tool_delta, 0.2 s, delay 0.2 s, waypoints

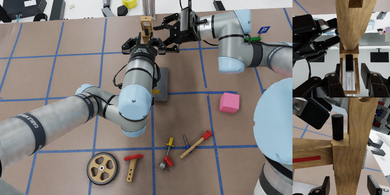R 2 594 521, -90 40 20, 6 -35 93, 60. L -30 516 456, 6 32 94, -100 0 6, 36. Camera 801, -5 91 41, 100 6 0

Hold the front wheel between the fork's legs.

R499499464499500499499 L500500463500499500499
